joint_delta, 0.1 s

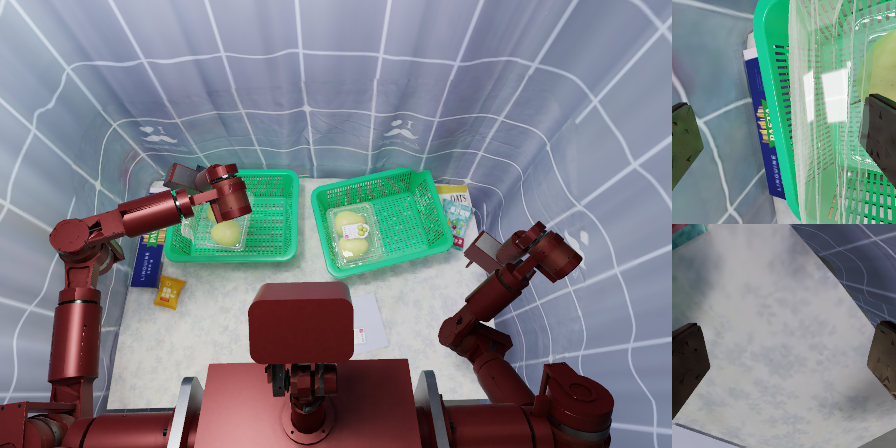R joints 153 -96 -61 -109 -37 138 -5, 334 -416 122, -1 0 -100, -69 -72 1, 74. L joints -21 83 7 -75 -64 104 -54, 538 309 187, 25 49 -83, -15 -83 -54, 71. Camera 70 -26 1187, 35 -2 -94, -2 -100 2

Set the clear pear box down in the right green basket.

L492516496508491510497491
